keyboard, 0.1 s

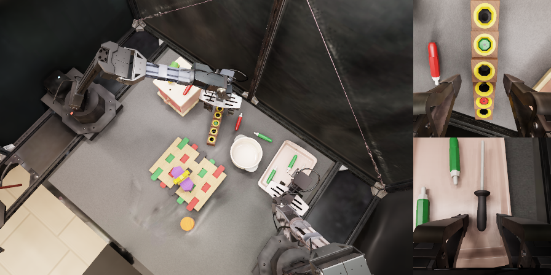R 292 1092 133, 34 83 44, 80 -1 -60, 35. L 41 1054 424, 2 100 1, -97 2 25, 57. Camera 1107, -1 96 29, 100 1 0

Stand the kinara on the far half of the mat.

L> f4 s1
